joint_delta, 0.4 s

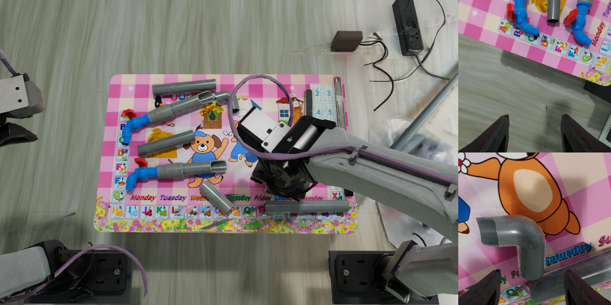R joints 50 98 57 -50 0 76, 179 -94 53, -1 0 -100, -44 -90 1, 48. L joints 22 84 76 -83 20 92, 244 350 202, 11 -32 -94, -94 -35 1, 40. Camera 55 7 715, 27 0 -96, 0 -100 0

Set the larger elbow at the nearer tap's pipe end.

R506507491521501504501 L500500500500500500501
